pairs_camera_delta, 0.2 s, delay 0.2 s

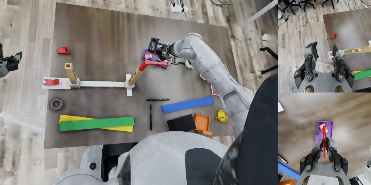R 104 -220 925, -53 -5 84, 29 -95 12, 9. L -445 -138 560, -4 -65 75, 96 18 21, 47. Camera 875, 26 -24 -94

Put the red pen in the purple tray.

R: position x=+4 y=-21 z=+16 rotation rx=+2.0 ry=-0.5 rz=+3.8 grip=-9 | L: position x=+0 y=+0 z=+0 rotation rx=+0.0 ry=+0.0 rz=-0.1 grip=+1
